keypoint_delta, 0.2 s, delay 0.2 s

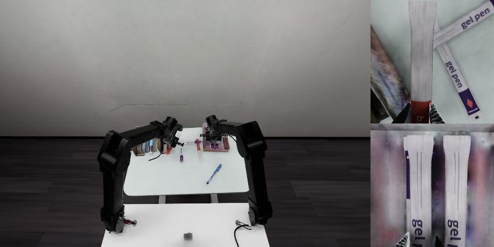R 160 841 559, 2 95 32, 100 0 -4, 23. L -97 770 483, 15 95 27, 89 0 -46, 17. Camera 863, -2 77 64, 100 3 0

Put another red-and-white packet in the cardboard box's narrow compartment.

R490432499472501485492500512 L462469527450499531469498495
